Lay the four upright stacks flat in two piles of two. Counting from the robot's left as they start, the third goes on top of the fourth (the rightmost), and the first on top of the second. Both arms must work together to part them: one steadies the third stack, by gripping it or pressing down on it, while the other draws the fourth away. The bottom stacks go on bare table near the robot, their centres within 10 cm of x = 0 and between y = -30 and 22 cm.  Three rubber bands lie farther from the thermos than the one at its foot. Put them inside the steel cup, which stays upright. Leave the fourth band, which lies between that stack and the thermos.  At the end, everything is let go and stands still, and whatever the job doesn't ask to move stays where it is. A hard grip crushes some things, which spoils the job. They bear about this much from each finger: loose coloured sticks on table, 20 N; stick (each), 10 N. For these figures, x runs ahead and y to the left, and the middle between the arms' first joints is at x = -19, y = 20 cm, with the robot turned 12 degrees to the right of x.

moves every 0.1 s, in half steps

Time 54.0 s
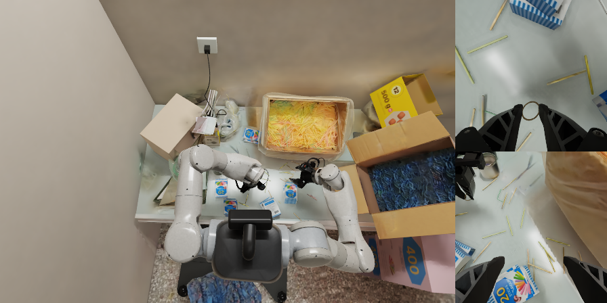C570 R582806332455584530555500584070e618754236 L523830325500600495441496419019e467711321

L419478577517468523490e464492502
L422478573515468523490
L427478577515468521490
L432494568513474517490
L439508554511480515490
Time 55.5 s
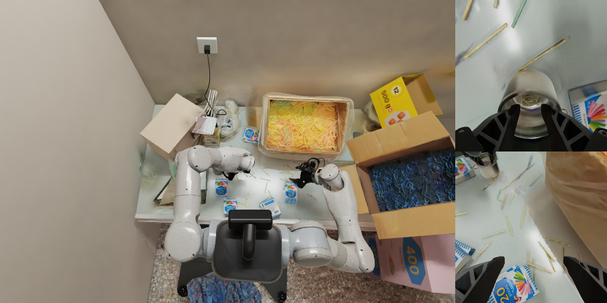C570 R582806332455584530555500584070e618754236 L498835346477597507470500405025e464714321

L504470498e506466502
L505458492e504456500
L497448478500502496500
L486442463498502492500
L470440444495502488540
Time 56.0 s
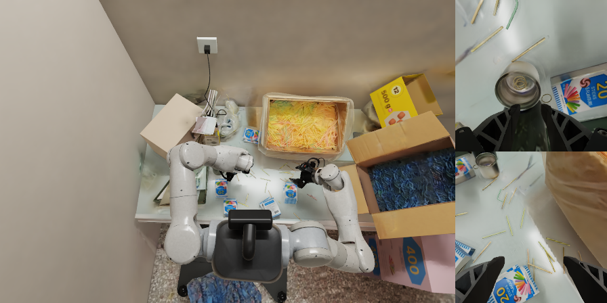C570 R582806332455584530555500584070e618754236 L496823341481598506470500405031e457702320

L464440428495502484540
L453442417493502482532
L453440413493502482513e407434458
L455450421493502484500e425438455
L462456432495502486500
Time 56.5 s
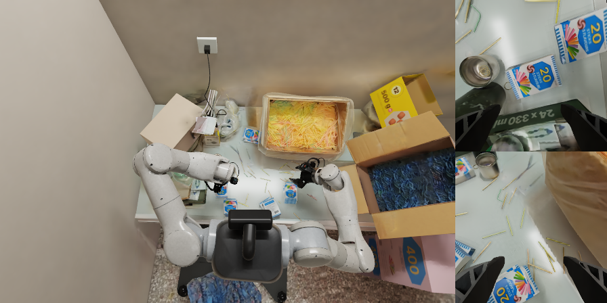C570 R582806332455584530555500584070e618754236 L485809322496600501469500405070e435688312

L471470452495502490500
L482480467498502494500
L491490485
L498498494
hold
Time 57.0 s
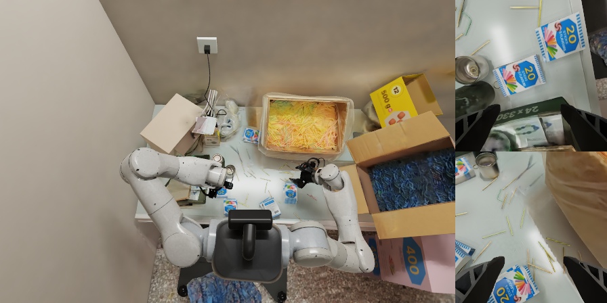C570 R582806332455584530555500584070e618754236 L482805316500600500468500405070e428684306

hold
hold
hold
hold
hold
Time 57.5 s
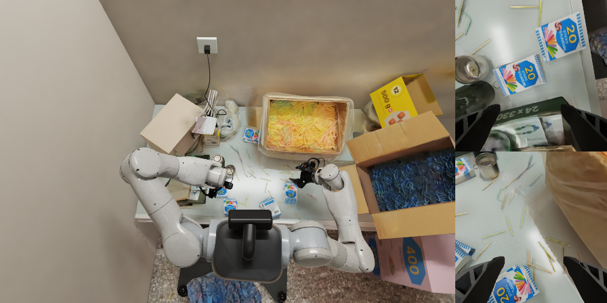C570 R582806332455584530555500584070e618754236 L482805316500600500468500405070e428684306

hold
hold
hold
hold
hold
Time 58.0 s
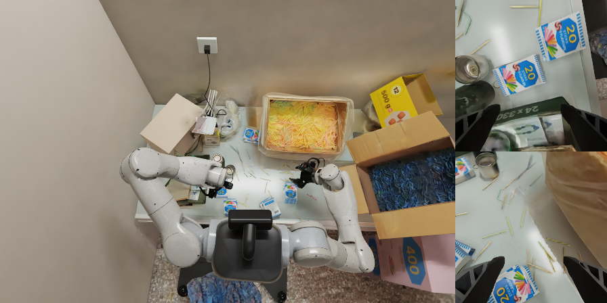C570 R582806332455584530555500584070e618754236 L482805316500600500468500405070e428684306

done
